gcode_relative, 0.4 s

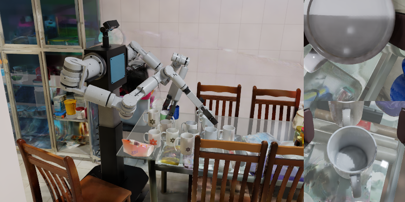R 750 28 174, 61 26 -75, 41 -91 2, 101. L 373 204 72, -30 -19 -94, -55 84 1, 70. Camera 947 -1677 912, -32 88 -34, 94 34 0

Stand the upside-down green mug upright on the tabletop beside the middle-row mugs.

T2 G91 G1 X0.3 Y-0.3 Z18.7 A0.0 B0.0 C-0.3 S31.2
